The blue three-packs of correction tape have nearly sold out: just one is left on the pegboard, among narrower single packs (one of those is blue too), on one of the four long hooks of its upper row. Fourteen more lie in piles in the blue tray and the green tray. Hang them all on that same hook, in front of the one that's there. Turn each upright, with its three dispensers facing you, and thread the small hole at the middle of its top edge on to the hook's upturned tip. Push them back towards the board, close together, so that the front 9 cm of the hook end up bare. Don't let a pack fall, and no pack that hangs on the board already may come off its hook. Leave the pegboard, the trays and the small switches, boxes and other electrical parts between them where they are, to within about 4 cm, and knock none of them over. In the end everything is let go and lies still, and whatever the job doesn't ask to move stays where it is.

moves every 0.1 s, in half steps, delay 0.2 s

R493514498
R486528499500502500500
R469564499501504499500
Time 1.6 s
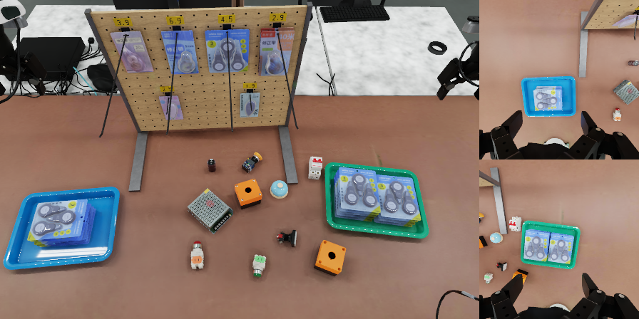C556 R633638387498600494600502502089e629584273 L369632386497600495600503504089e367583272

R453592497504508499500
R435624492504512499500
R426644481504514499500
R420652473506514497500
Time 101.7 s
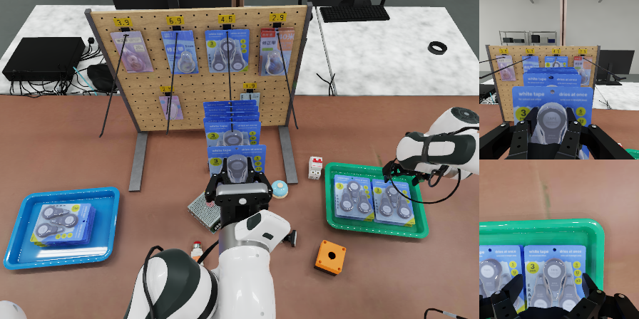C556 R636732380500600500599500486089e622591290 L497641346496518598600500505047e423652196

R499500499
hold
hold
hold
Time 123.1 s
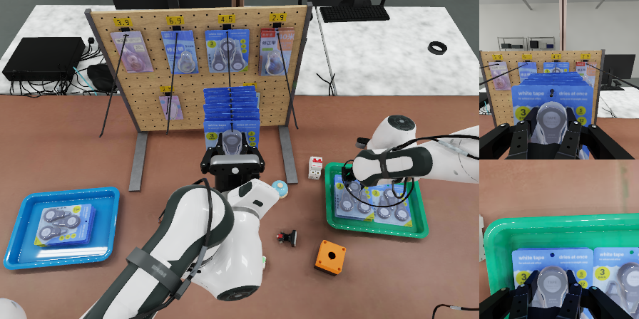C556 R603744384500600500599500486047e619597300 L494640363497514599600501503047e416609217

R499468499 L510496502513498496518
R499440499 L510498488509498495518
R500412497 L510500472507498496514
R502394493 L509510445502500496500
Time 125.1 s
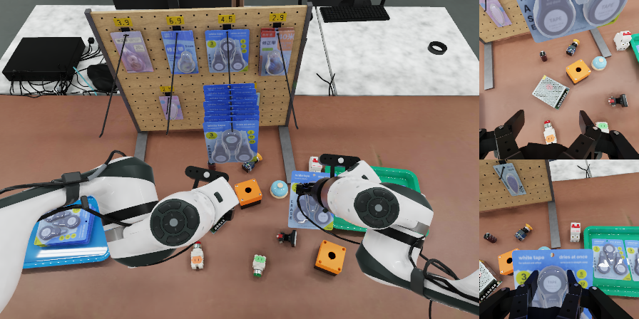C556 R549689354498582558600505496047e621583239 L477684336505590544597505477084e382582246

R385364470561498493490 L422582447451530512500
R378356474563498494490 L406572456460534510500
R374352478564496496490 L395564463466536510500
R369350479562496497490 L378556474476540509500
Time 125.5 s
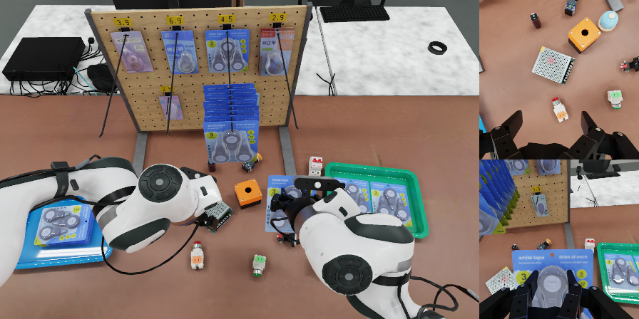C556 R531676344498565576600504500047e616587224 L466697333503598519593504462089e380582253

R366348479562496497490 L365544480483544508500
R372350485561496498490 L349532489490548504500
R377354488559496500490 L339522496497552500500
R402370511550498501490 L333518499501552499500
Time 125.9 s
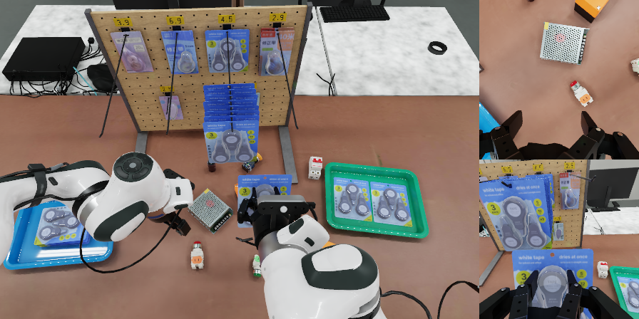C556 R514663339497546589600502503047e609592216 L450707334501600506584503445089e378581254

R424386532541498500490 L333518499501554499500
R449404557531500501490 L336518499501554499500
R466416572524500502490 L341520502500554500500
R475426564520498504490 L341522508499554501500
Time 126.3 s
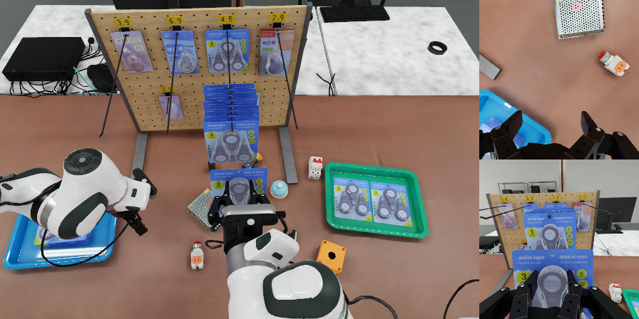C556 R498650338496527596600499505047e598598213 L419712339501600505562503422089e372581249

R477434551517496504490 L337522512497554503500
R478438529514496503490 L334522517497556506500
R477442510514496503490 L334524520496556504500
R476442500514496503490 L349526519496550504500
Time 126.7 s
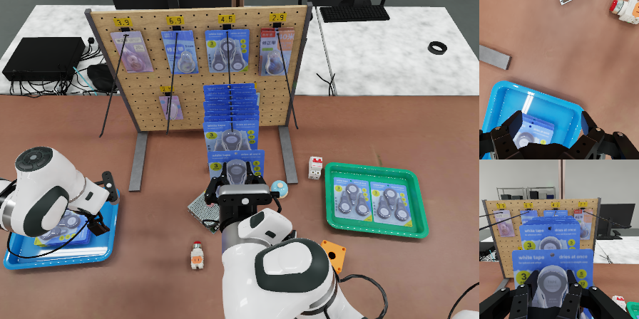C556 R497648348497524597600499503047e592600216 L394716342503600504537502407089e367581247

R477444499514496503490 L363530520494546505500
R479444501514496503490 L403544516493534507500
R481444503514496503490 L436554513491526505500
R487450504513498502490 L470554511493516504500
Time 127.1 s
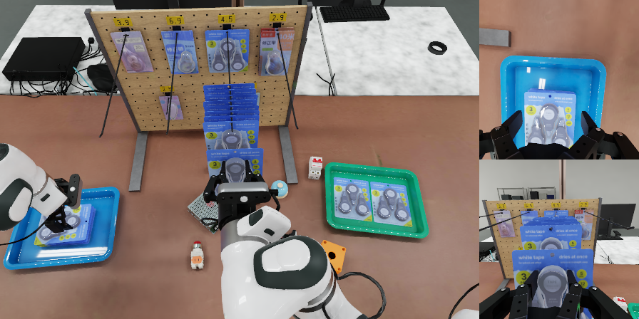C556 R496647348496523597600499504047e592600216 L369719346502600503512503401089e363581250

R496462504510500502490 L490550509494510503500
R500476503507500502490 L495536507494504503500
R504488502 L500520506494502503500
R504498499 L501508504
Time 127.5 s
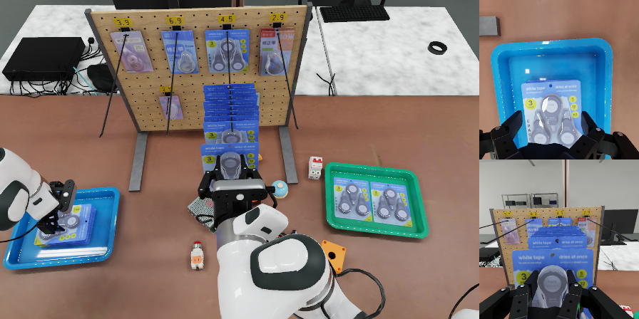C556 R494642348494519598600500506047e591600216 L363725347500600502504502400089e363581257

R504502499 L501504504
R503504500 L503502503
R503506500 L503504500
R503506500 L503504500
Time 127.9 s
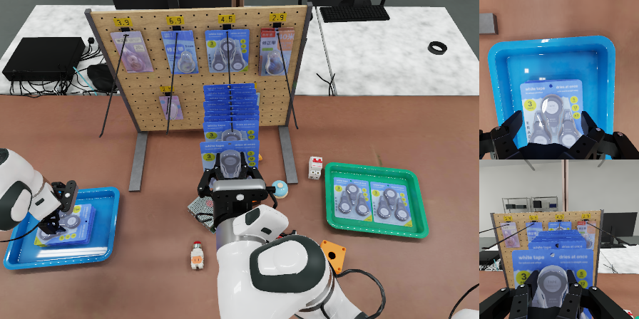C556 R494640348495516598600500505047e591601215 L363727347500600502503502400089e364581260

R503508500 L501504499
R503506500
R501506499
hold
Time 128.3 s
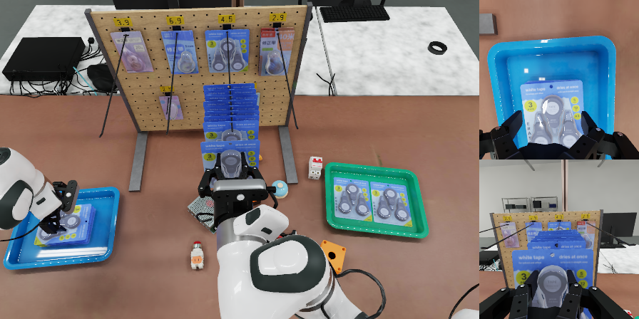C556 R494640349495517598600500505047e591601215 L363727347500600501503501400089e364581261

hold
hold
hold
hold
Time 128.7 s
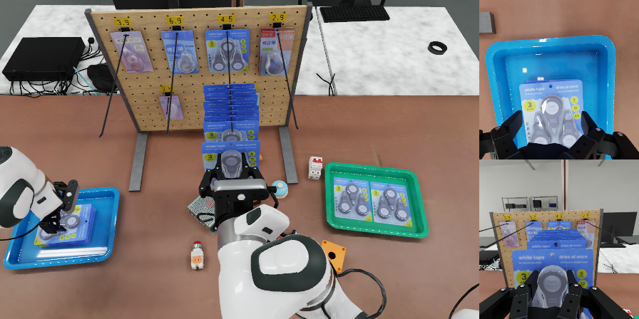C556 R494640349495517598600500505047e591601215 L363728347499600500503500400089e364581262

hold
R500498511 L501510501501494499500
R500496524 L501522504501488499500
R498496537 L500540506501486499500
R497496547 L500558508501484499500
R494496546 L502566509501486499500
R488494541 L504566507501488499500
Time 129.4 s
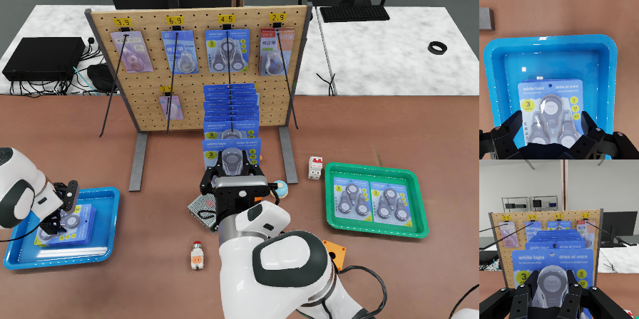C556 R495640351495517598600500505047e590601215 L362730347499600499506499400089e364581265

R484498533 L505548509501492499500
R480502529 L505528512503494497500
R485500522 L505512512503494497500
R492498518 L505504512506494497500
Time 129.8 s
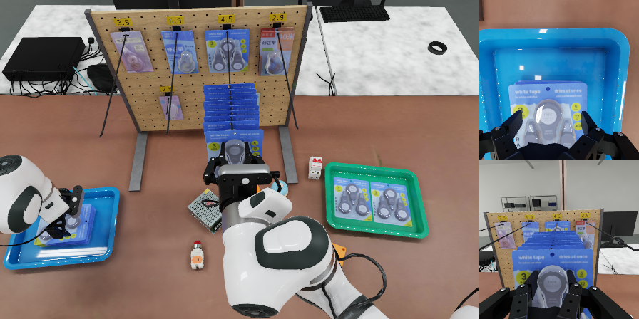C556 R496640356495518598600500505047e588601218 L362738347499600498508498400089e365583273

R492498515 L505500509506494497500
R492498512 L507502507506494497500
R493498510 L506502503
R493498510 L504504499
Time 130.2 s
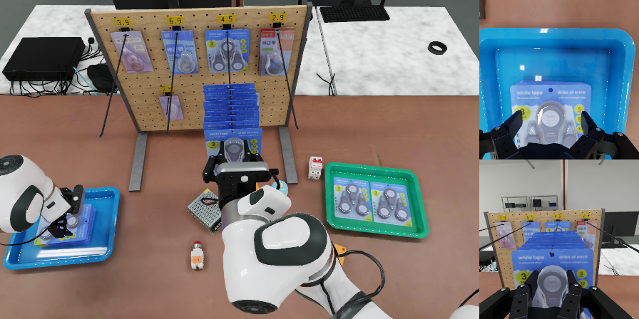C556 R496640357494518598600500506047e587601218 L362738348499600499510499400089e365583275

R493498510 L504504496
R493498510 L503504494
R493498510 L503502494
R493500504
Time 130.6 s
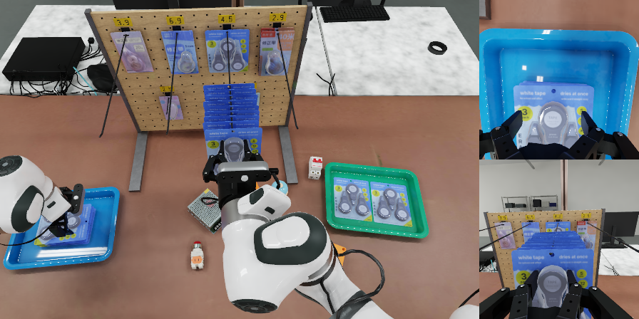C556 R496640358495517598600500506047e587601218 L362738349500600500511500401089e365583275

R494500500
R496500496
R499500496
hold
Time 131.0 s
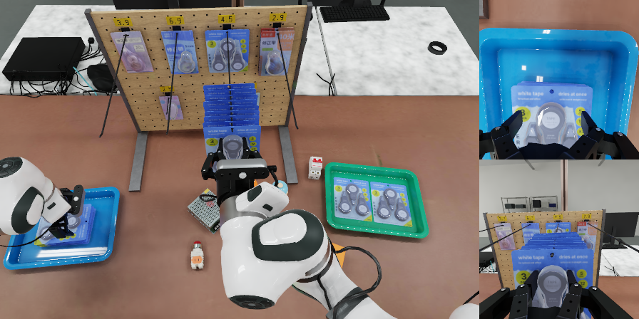C556 R495640359495517598600500505047e586602219 L362739348500600500511500401089e365583275

hold
hold
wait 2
R498506504 L499498501500500500460
R497510511 L499498501500500500460
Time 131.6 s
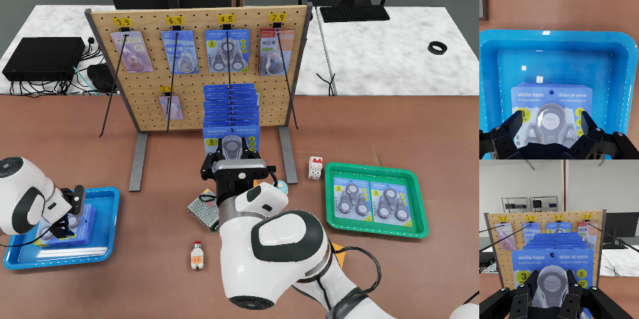C556 R495640359495517598600500506047e586602219 L363739348500600500511500401089e365583275

R496510525506500500490 L499498501500500500460
R496510539511502500490 L499498501500500500460
R495506548518500499490 L499498501500500500460
R494500552524500500490 L499498501500500500460
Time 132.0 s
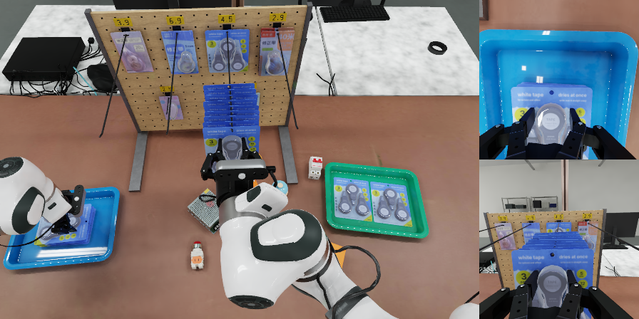C556 R495641360495516599600500505047e585602220 L363739348500600500511500401052e365583275

R497496541523502498490 L499498501500500500460
R502496528519502497490 L499498501500500500460
R499496514516502496519 L499482501500500500460
R500494508511500498519 L499466501
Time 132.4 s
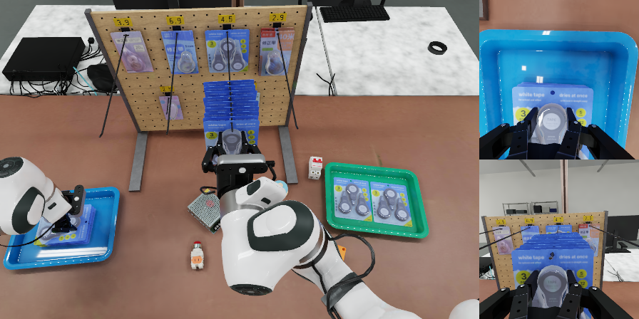C556 R494642365494512599600501506047e581604222 L363739348500600500511500401047e365583275

R502496493510500499519 L503432500
R502498479509500498512 L507400499499498499490
R515506451504500499500 L541394500502482496490
R528514430501502499500 L574398500503466492490
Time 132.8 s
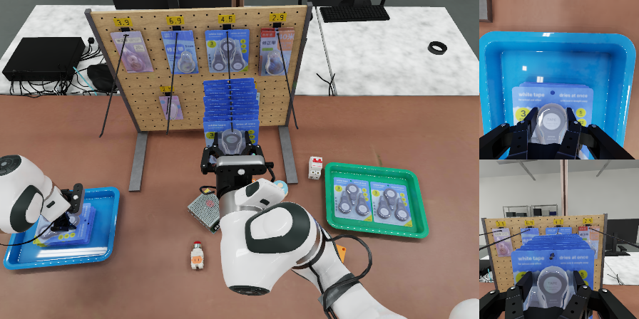C556 R494642366495509599600501505065e579607220 L363737348500600500511500401047e365583274

R580542440489506500505 L616424499503450489490
R626564457476508500505 L646448496503440486490
R664588477462510503508 L657466494504432483490
R678606486449510504500 L657474494504430483490
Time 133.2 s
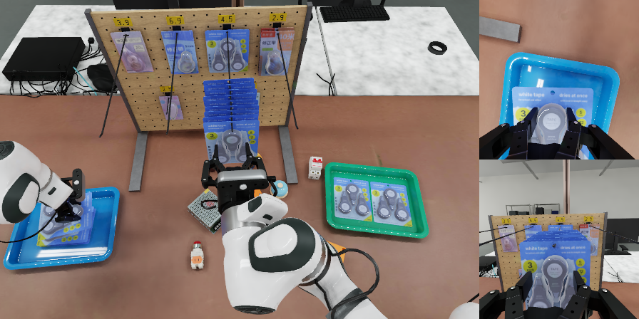C556 R494643358493510599600500507066e582606216 L371723350504600503525501403047e365581259

R677620489442508505508 L654474499506428483490
R672628486439506502505 L650472503506428483490
R665630484438506503508 L650470506508428482490
R661626480440504503500 L650468509508428482490
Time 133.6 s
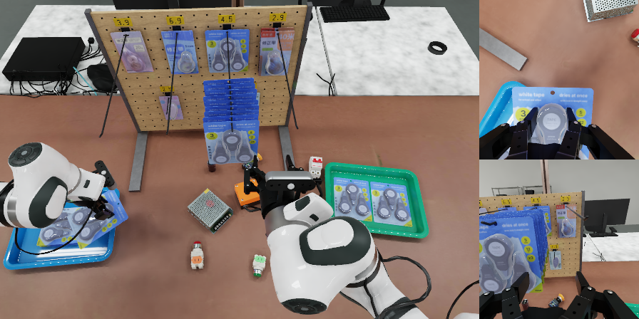C556 R521655357498528596600502502076e597599213 L399719350513599508562499421047e368581256

R655620482442504505507 L651460511513432482490
R654616484445504505500 L651454508516438482490
R650610492445504505507 L647444503522446483490
R646606499446504506500 L639436503526452487490
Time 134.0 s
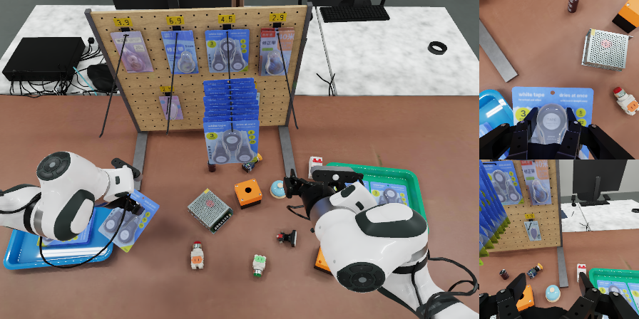C556 R547672357501554584600502497084e612590220 L423713351517596520586495449047e372581254

R640604507447502508500 L626422501533458489490
R638602514449502509500 L616408499539460492490
R633600524449502509500 L606388495548466496490
R632598531450502508500 L597376490555470501490
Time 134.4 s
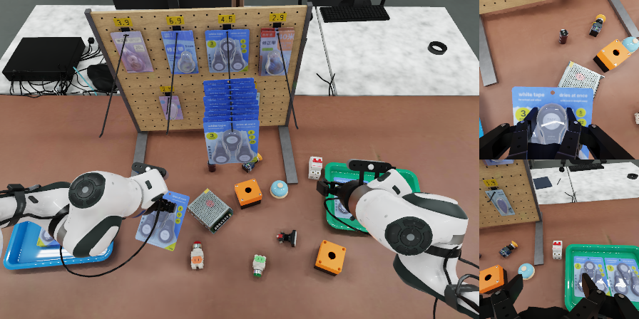C556 R572688358503574567600501493089e623585230 L447705348520591536595491471047e378582249

R627596541451502509500 L588360487565474506490
R627596546453504508500 L579352482572476510490
R628592556453504505500 L574344480576474512490
R628590562453504505500 L574340483579474512490
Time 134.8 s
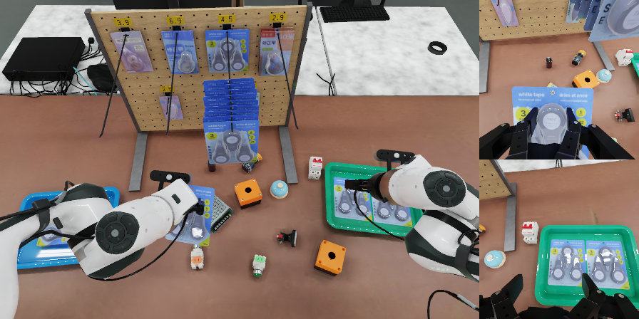C556 R595703362502589546600502491089e632582245 L467688344519579558598490482047e387588230

R626588566455504504500 L578336485582472512490e590682323
R627586570455504504500 L583336486580472510490e597692357
R617582569459504503500 L582342492578470507490
R607578570463504501500 L581352496573470506490
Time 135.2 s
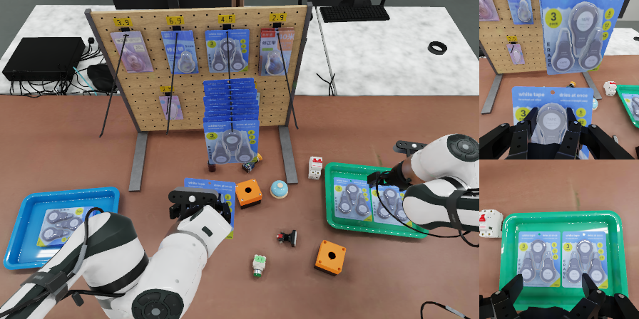C556 R614716368501597525599502488089e633582261 L480669338513560579599495488047e394602206

R575576558474502502500 L563382521561474504490
R550574546481502503500 L548408543547478503490
R524560529490500504500 L525440572532484503490
R503544519495500507500 L510460591521488502490
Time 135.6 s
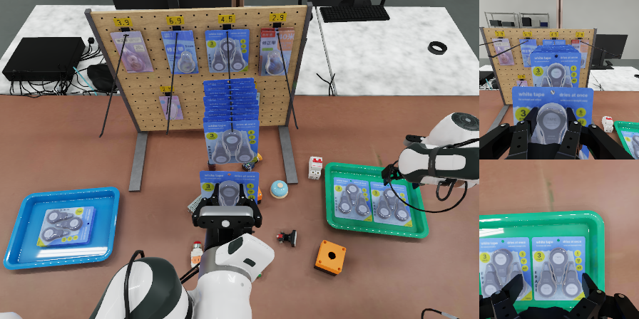C556 R634729376502600503599498485089e623588284 L494646333502529596600499499047e406626192

R491520514500500508500 L502474585513492502490
R487502512504500510500 L503482571510494502490
R487490512504502510500 L505488547507496502490
R488488511505502512500 L507494529506498503490
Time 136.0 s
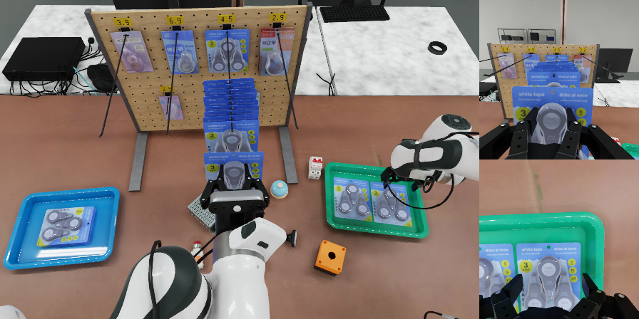C556 R638738378505600498599495486089e619593293 L495641343496520598600499504047e415632195

R487488509504502510500 L508496517506500503490
R488488508504502510500 L508496514506500503490
R490488507502502509500 L505496514506500503490
R490490504503500506500 L504496516506500503490
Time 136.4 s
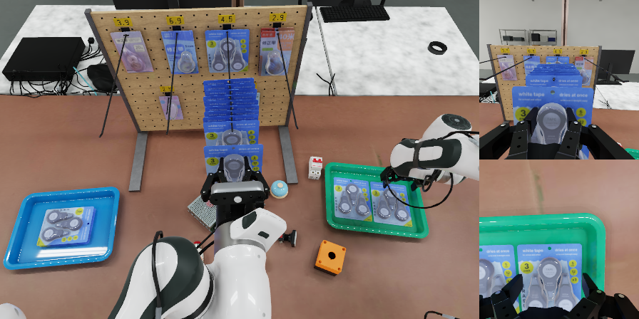C556 R637738378503600498599496485089e619593294 L495640346496519598600499505047e417632197

R492492500 L504496516506500503490
R493494495 L502496514
R496494496 L504496510
R497494494 L501496504
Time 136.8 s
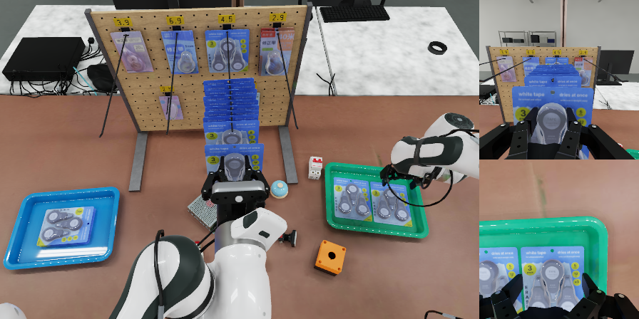C556 R637737380501600500599499485089e619593294 L496640346496518598600500504047e418633197

R497496494
R499498493 L500498497
R500500494 L499498496
R500502494
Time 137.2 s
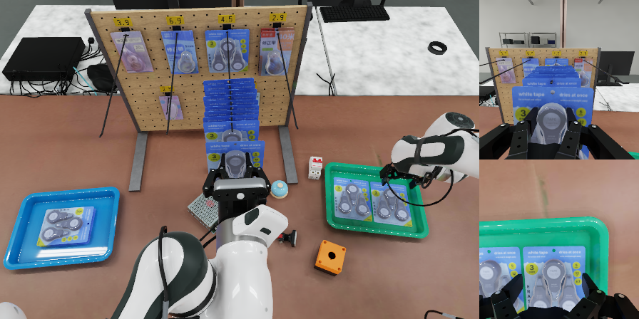C556 R636736380500600500599500485089e619593293 L496640348496517598600500504047e419633198

R502502496
L497500497
L497500497
L497500497
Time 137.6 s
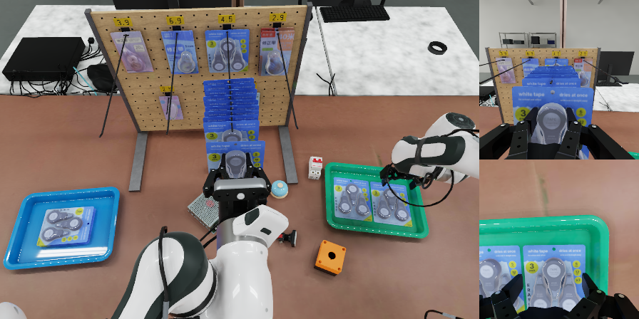C556 R636736379500600500599500485089e620592293 L496639348496517598600500504047e419633198

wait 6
L496500498
L496500498
R500512500 L494500514
R499522499500502500500 L492498527
R499540499 L491496538
R499558499 L495494548
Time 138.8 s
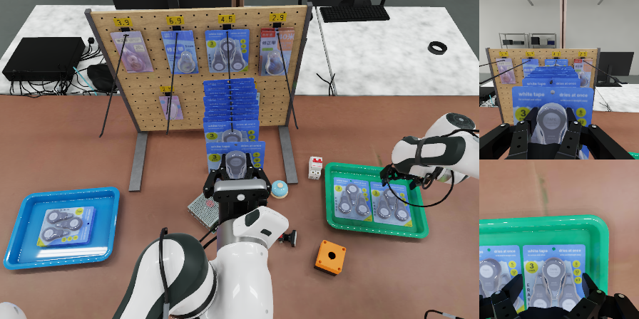C556 R636737379500600500599500485089e620593293 L496639348496517598600500504047e419633198

R503566503 L499492550
R505572506 L502494547
R507560507 L507498540
R505544509 L508502536
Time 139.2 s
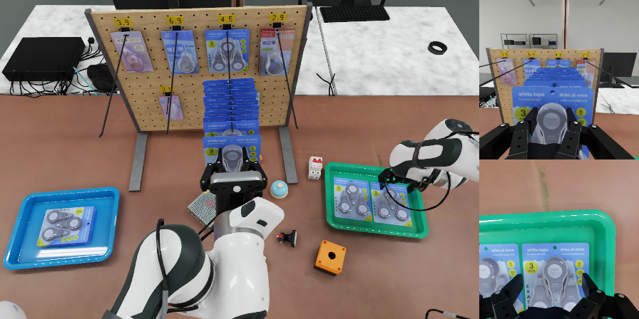C556 R635740378499600500599501485089e620593294 L494639352495516599600500505047e420633200

R504530513 L510500526
R502520514 L508500520
R502518517 L508500514
R501518516 L508500514
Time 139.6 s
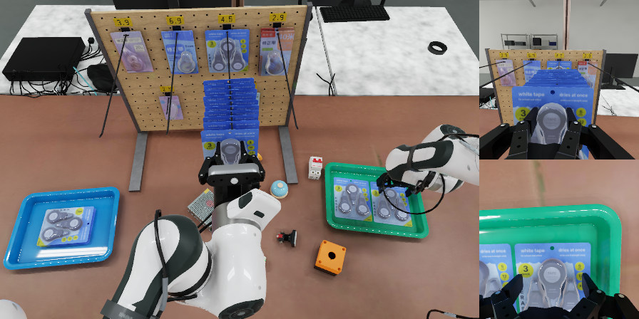C556 R636745376500600500599500485089e619596298 L493639356495516599600499506047e422633202

R502518514 L508500514
R504516510 L508500514
R503512506 L508500514
R501506504 L508500514
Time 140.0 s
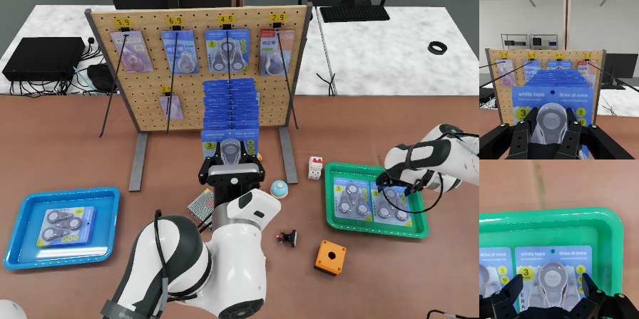C556 R635746378500600500599500484089e618597299 L493639356495516599600499505047e422633202

L507502513
R499494499 L505502512
R500492497 L505504506
R499494496 L504502502
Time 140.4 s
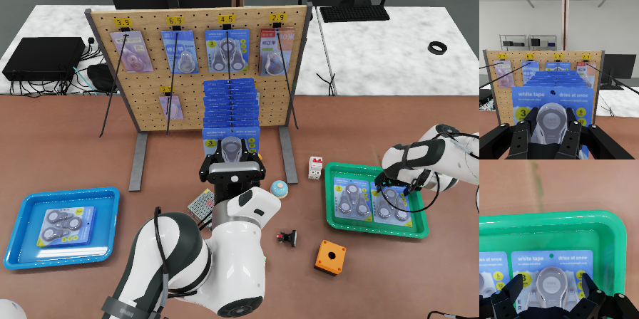C556 R636748379501600499599499484089e617598301 L494638357496515599600499504047e423633202

R499494496 L504502499
R497494497 L504500496
R497494497 L504500496
R497494497 L503500497
